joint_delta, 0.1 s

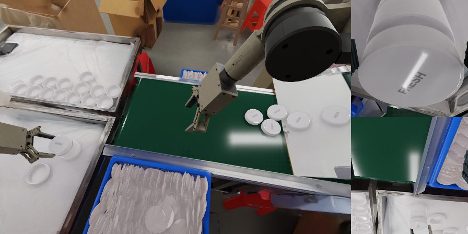R joints 35 96 162 70 110 -54 -19, 526 -38 236, 1 37 -93, -100 2 0, 75. L joints -23 19 12 -89 73 -60 59, 497 482 61, 13 -34 -93, 93 36 0, 72. Base. Head 0 60. Camera 302 -1 637, 49 0 -87, 0 -100 0

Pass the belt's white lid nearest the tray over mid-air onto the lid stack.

R500500500500500500500499 L499505503509494494504484 B500500500 E500499
